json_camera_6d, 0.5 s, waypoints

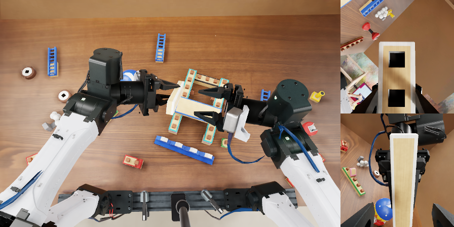R 71 -25 509, -98 -17 14, 10 -89 -44, 56. L 13 -56 553, 94 -5 33, 11 -89 -44, 31. Camera 780, 0 -30 -95
{"right": {"position": [0.071, -0.025, 0.509], "rotation": [-0.198, 0.419, -0.886, 0.095, -0.892, -0.443], "gripper": 0.056}, "left": {"position": [0.013, -0.056, 0.553], "rotation": [-0.321, -0.446, 0.835, 0.106, -0.893, -0.437], "gripper": 0.031}}

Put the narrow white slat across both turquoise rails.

{"right": {"position": [0.025, -0.035, 0.513], "rotation": [-0.185, 0.414, -0.891, 0.106, -0.893, -0.437], "gripper": 0.055}, "left": {"position": [0.013, -0.056, 0.553], "rotation": [-0.321, -0.446, 0.835, 0.106, -0.893, -0.436], "gripper": 0.000}}
